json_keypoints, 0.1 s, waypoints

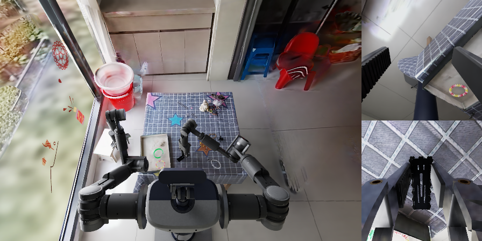R 433 -11 38, -1 0 -100, -78 -63 1, 26. L 446 413 159, -9 -1 -100, 66 -75 -5, 74. Camera -157 -2 1401, 55 1 -84, 0 -100 -1
{"right": {"points": [434.4, -10.5, 157.5, 451.1, 3.8, 37.4, 415.6, -25.0, 37.7]}, "left": {"points": [456.4, 414.1, 278.2, 477.0, 377.2, 156.4, 415.2, 447.9, 160.8]}}

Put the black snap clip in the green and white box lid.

{"right": {"points": [406.7, 83.0, 183.5, 428.7, 117.0, 70.1, 417.0, 101.6, 65.0]}, "left": {"points": [456.6, 414.1, 278.6, 477.2, 377.1, 156.9, 415.5, 447.9, 161.2]}}
